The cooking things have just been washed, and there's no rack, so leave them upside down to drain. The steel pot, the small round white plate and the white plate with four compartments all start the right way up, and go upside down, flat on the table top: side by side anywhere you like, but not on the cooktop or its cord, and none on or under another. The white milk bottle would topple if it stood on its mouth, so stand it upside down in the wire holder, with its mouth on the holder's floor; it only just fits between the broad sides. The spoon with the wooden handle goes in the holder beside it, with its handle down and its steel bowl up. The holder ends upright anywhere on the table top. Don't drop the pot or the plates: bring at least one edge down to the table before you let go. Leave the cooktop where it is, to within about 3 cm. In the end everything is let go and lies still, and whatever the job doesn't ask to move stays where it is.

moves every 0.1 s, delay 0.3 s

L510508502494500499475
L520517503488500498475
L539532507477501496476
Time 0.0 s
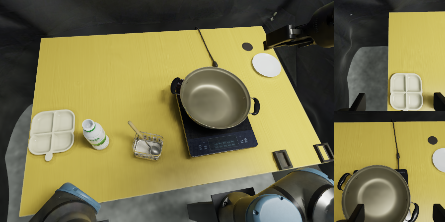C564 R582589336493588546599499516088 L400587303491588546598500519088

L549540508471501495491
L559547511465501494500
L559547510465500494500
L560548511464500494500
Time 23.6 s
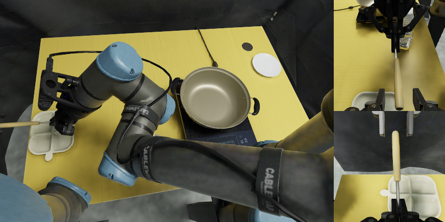C564 R438634298432573489484500599005 L411625293572568512517500401040

R531489497477546491495
R532489498477546492495
R532489498479547495495
R532489498480547496495
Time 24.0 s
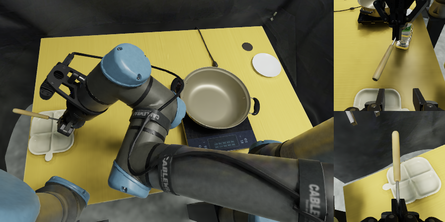C564 R446631297437578499524521595005 L407621292572568512517500401040

R531489498482548499495
R531489498482549501495
R531489498484549503495
R532490498485549505495
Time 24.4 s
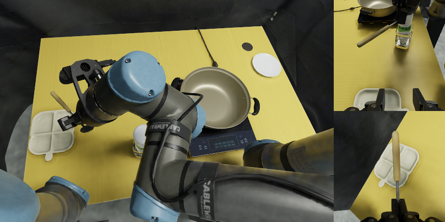C564 R457626297446583513573539556005 L407622292572568512517500401040

R532491499487549507495
R532492498488550509495
R531494498489549511495
R531496498490549513495
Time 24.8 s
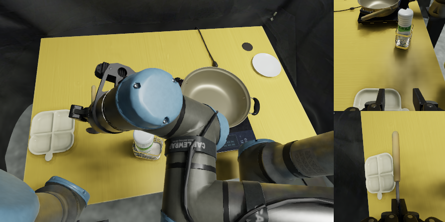C564 R468622296454585527587549495005 L407622292572568512517500401040

R531499499492548515495
R532501499493549517495
R532503498494548519495
R531505498495547521495
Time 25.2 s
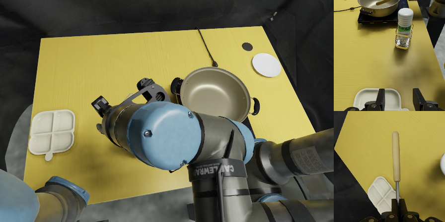C564 R480619296464583542558555440005 L407622292572568512517500401040

R531505498497546522495
R531506499499546524495
R531506499501545526495
R530506499502542526495
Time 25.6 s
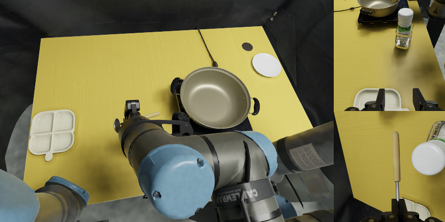C564 R491620295473579555499557418005 L407622292572568512517500401040

R521504499502529519495
R522504499502529521495
R522504499503529523495
R520504499503526520495
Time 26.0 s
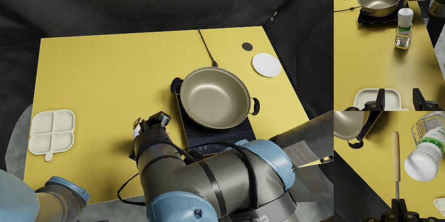C564 R502621295483572567441547434005 L407622292572568512517500401040

R520504499505526522495
R523505499505528524495
R519503498505524523495
R513508500505520519495
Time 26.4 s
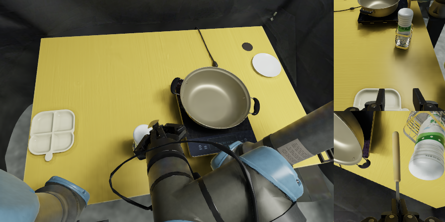C564 R509623294489566574413530460005 L407622292572568512517500401040

R506513501505518518495
R498520503504515515495
R488521503502507507495
R489514503
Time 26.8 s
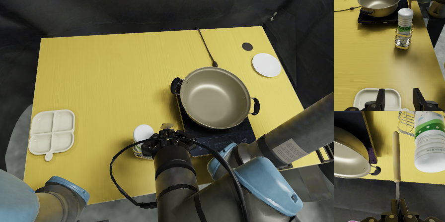C564 R515624294494559580401505489005 L407622292572568512517500401040

R495506501
hold
hold
hold
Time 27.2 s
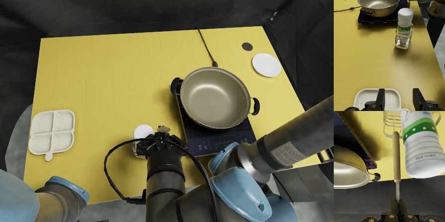C564 R512630295496557582400495499005 L407622292572568512517500401040

R501509501499500500495
R501518502497500500495
R502531502
R501536501
R501541500
R500541500
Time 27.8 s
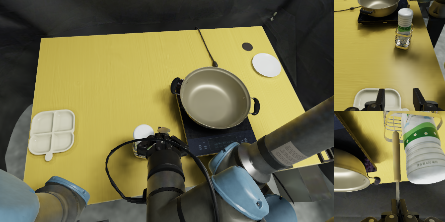C564 R512634295496558581400495499005 L407622292572568512517500401040

R501538500
R501534500
R501523500
R500515500
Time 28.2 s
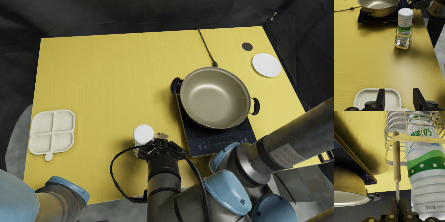C564 R512648295496559581400495499005 L407622292572568512517500401040

R500509500
R500509500
R501506500
R501502500
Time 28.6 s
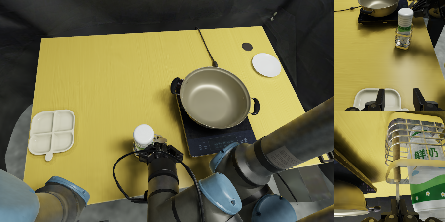C564 R512656295496559581400495499005 L407622292572568512517500401040

R501500500
hold
hold
hold
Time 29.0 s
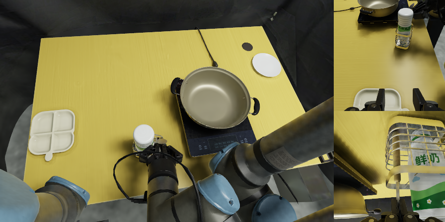C564 R512658295496559581400495499005 L407622292572568512517500401040

R500500500500500500535 L500510503499500505500
R500500499500500500535 L499521506499501510500
R500500498500500500535 L498541511497501519500
R500500497500500500522 L497553513496501525500
R500498489500500500509 L497564516495501530500
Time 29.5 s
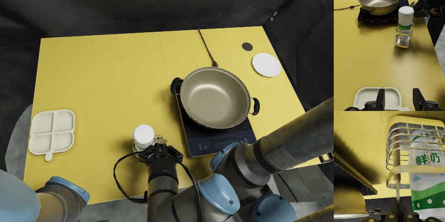C564 R512658295496559581400495499012 L407624293570571512517500401040

R499497482 L497566516496501531500
R499494472 L497567517495501532500
R499492468 L496566517495501532500
R500481465 L497563515495501527500
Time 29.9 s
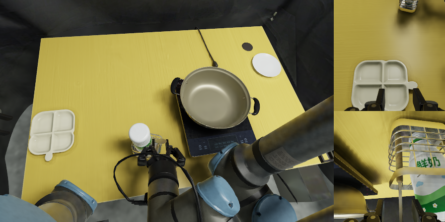C564 R513658293497558581400496499040 L406643298544589507516500401040

R500471467 L497562512496501523500
R500470474 L499547506498501513500
R499475480 L500535503499501506500
R499487490 L501515500
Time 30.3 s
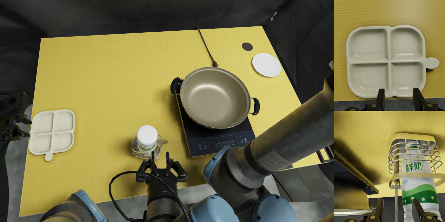C564 R513653282497558581400496499040 L404667303508600501514500401040

R499494496 L501507500
hold
hold
L500508501
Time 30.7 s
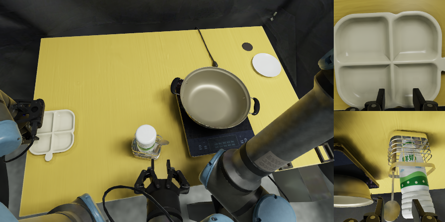C564 R512646275496558581400496499040 L404679304500600500514500401040

L500517501
L500523501
L500522501
L500517500
L500514500
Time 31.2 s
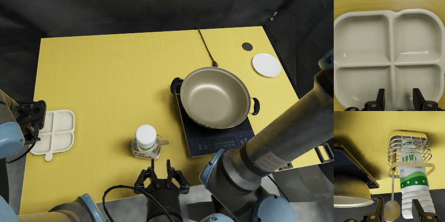C564 R512646275496559581400495499040 L404682305500600500514500401040

L500507500
L500503500
L500500500500500500460
L500500500500500500460
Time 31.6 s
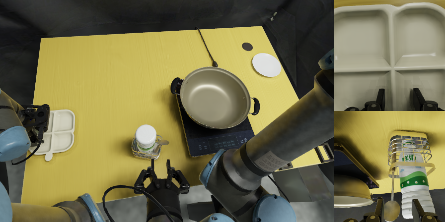C564 R512646275496559581400495499040 L404688305500600500514500401040

L500500500500500500461
L500500500500500500476
L500500500500500500485
L500500500500500500485
